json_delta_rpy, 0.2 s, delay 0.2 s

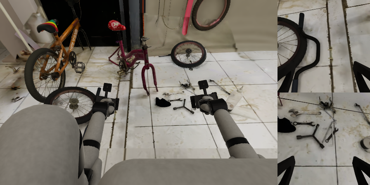R 593 -279 305, 74 -13 -65, 2 -97 22, 89. L 588 270 299, 74 11 -67, -2 -98 -19, 89. Base. Camera 65 62 923, 69 3 -73, 1 -100 -3

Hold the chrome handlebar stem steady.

{"base": {"forward": 10.1, "left": 1.1, "turn_left": 0.0}}
